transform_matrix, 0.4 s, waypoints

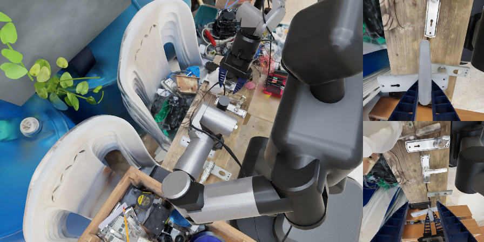R 236 -176 213, 6 41 -91, -98 22 3, 51. L 248 48 140, 5 -2 -100, -100 1 -5, 19. Camera 196 433 1295, 14 -36 -92, -94 -35 0
right matrix: -0.209 -0.976 0.063 0.236 -0.888 0.217 0.405 -0.176 -0.409 0.029 -0.912 0.213; gripper: 0.051
left matrix: -0.015 -0.999 0.046 0.248 -1.000 0.014 -0.016 0.048 0.015 -0.046 -0.999 0.140; gripper: 0.019

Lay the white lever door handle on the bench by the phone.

right matrix: -0.210 -0.976 0.063 0.236 -0.888 0.217 0.405 -0.176 -0.409 0.029 -0.912 0.213; gripper: 0.052
left matrix: -0.080 -0.997 0.023 0.241 -0.997 0.080 -0.005 0.030 0.003 -0.024 -1.000 0.100; gripper: 0.000
